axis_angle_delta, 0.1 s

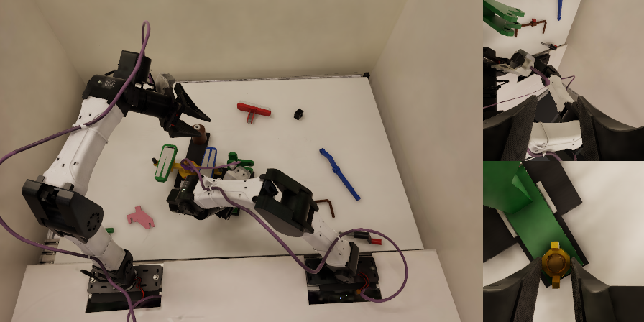R 212 7 42, 53 -46 -71, -66 -75 -1, 31. L 306 67 322, 15 -79 -60, 32 -53 78, 46. Camera -169 -24 945, 51 -1 -86, -4 -100 -1

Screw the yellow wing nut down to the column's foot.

right position: -0.1 -0.1 -0.2; rotation: -0.48 0.87 0.08 0.6; gripper: 2.1
left position: 0.0 0.0 0.0; gripper: 4.6
